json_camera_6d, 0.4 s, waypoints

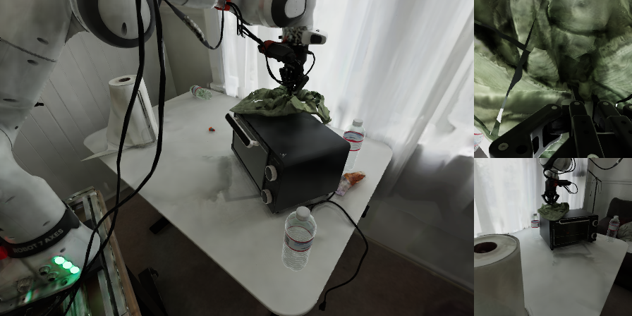R 187 -214 778, 6 78 62, -42 -55 72, 10. Camera 566, -6 -78 -62
{"arm": {"position": [0.187, -0.214, 0.778], "rotation": [-0.905, 0.306, -0.297, -0.422, -0.545, 0.724], "gripper": 0.010}}

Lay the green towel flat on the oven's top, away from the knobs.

{"arm": {"position": [0.160, -0.210, 0.773], "rotation": [-0.969, 0.197, -0.151, -0.240, -0.593, 0.769], "gripper": 0.000}}
